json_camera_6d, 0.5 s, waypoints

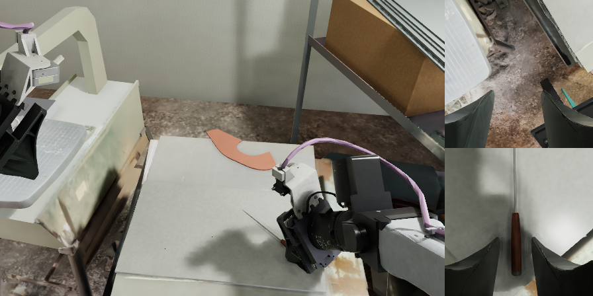R 127 172 691, -46 18 87, 74 -47 49, 35. L -294 18 593, 36 33 87, 75 46 -48, 53. Camera 666, 0 -71 -70
{"right": {"position": [0.127, 0.172, 0.691], "rotation": [-0.491, -0.867, -0.087, 0.737, -0.467, 0.489], "gripper": 0.035}, "left": {"position": [-0.294, 0.018, 0.593], "rotation": [0.559, -0.825, 0.083, 0.747, 0.457, -0.483], "gripper": 0.053}}

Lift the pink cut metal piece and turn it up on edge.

{"right": {"position": [0.118, 0.128, 0.678], "rotation": [-0.520, -0.848, -0.098, 0.707, -0.492, 0.508], "gripper": 0.036}, "left": {"position": [-0.294, 0.018, 0.593], "rotation": [0.559, -0.825, 0.083, 0.747, 0.457, -0.483], "gripper": 0.053}}
